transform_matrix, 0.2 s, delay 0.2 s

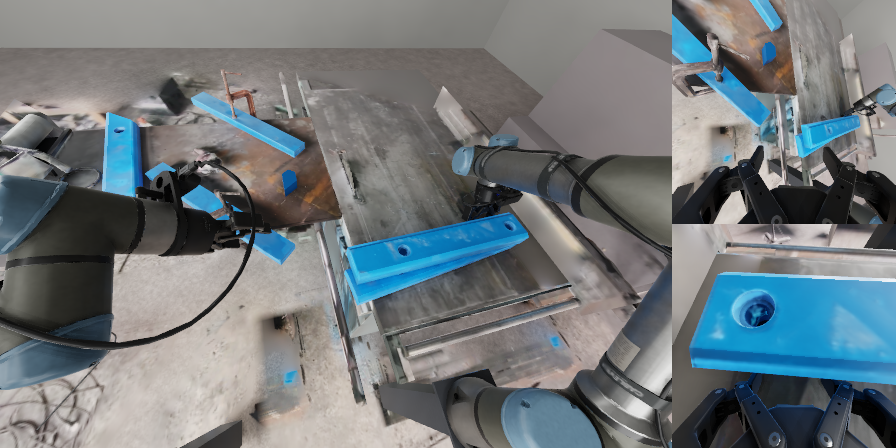R 502 -664 12, -44 -7 -89, -17 99 1, 88. L 419 89 259, 29 -59 -75, -7 -80 60, 88. Camera 151 8 705, 52 -18 -84, -19 -98 9
right matrix: -0.881 -0.168 -0.443 0.502 -0.153 0.986 -0.071 -0.664 0.449 0.005 -0.894 0.012; gripper: 0.088
left matrix: 0.954 -0.068 0.293 0.419 0.124 -0.797 -0.591 0.089 0.274 0.600 -0.752 0.259; gripper: 0.088

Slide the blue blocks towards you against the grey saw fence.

right matrix: -0.888 -0.115 -0.446 0.474 -0.103 0.993 -0.051 -0.671 0.449 0.001 -0.894 0.014
left matrix: 0.959 -0.069 0.276 0.421 0.122 -0.777 -0.617 0.070 0.257 0.625 -0.737 0.249
